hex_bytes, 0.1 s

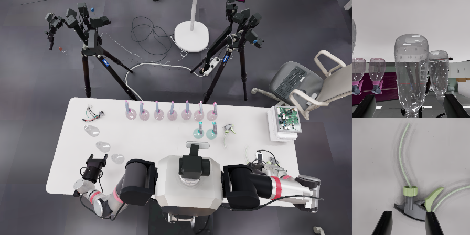R 525 1300 93, 1 96 28, 99 2 -11, 39. L -522 1268 162, 0 53 85, -100 1 0, 85. Camera 1386, 0 95 32, 100 0 0

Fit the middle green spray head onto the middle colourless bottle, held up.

80080080080080080090D7F88068078027F87FE084
